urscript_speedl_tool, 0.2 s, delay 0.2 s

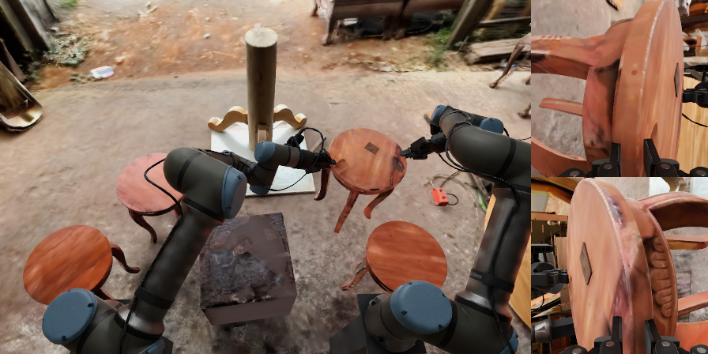R 582 1028 802, -90 43 -10, 43 90 6, 20. L 283 1028 751, 88 44 18, 43 -90 8, 21. Camera 1646, 2 83 55, 100 -3 0

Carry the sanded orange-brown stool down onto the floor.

speedl(in_tool([0.012, 0.055, 0.000, 0.00, 0.00, 0.00]), a=5) # right
rq_move(231) # right
speedl(in_tool([0.009, -0.035, 0.041, 0.00, 0.00, 0.00]), a=5) # left
rq_move(231) # left
